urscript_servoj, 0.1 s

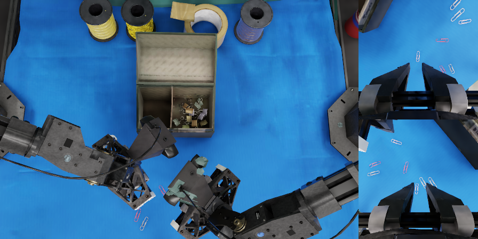R joints 31 21 9 -35 54 90, -153 -24 83, 31 41 -86, 77 -63 -2, 16. L joints -19 10 22 4 50 -58, -117 95 76, 1 -15 -99, -80 -59 9, 19. Camera -159 11 781, 23 -2 -97, 1 -100 2
servoj([0.5436, 0.3695, 0.1509, -0.6144, 0.9358, 1.5729]) # right
rq_move(187) # right
servoj([-0.3286, 0.1702, 0.3848, 0.0711, 0.8720, -1.0131]) # left
rq_move(173) # left

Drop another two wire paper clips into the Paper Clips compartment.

servoj([0.5741, 0.4319, 0.1168, -0.6037, 0.9730, 1.6046]) # right
rq_move(184) # right
servoj([-0.3345, 0.2499, 0.3196, 0.0317, 0.9485, -1.0219]) # left
rq_move(171) # left
